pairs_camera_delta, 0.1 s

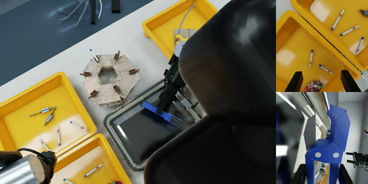R 85 77 862, -46 89 6, -17 -2 -99, 47. L -282 253 693, -5 26 97, 22 -94 26, 63. Camera 891, 0 -34 -94

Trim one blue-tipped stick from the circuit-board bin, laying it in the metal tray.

R: position x=+0 y=+0 z=+0 rotation rx=-0.1 ry=+0.0 rz=+0.0 grip=-4 | L: position x=-3 y=+4 z=+7 rotation rx=+0.9 ry=-3.2 rz=-12.7 grip=-1
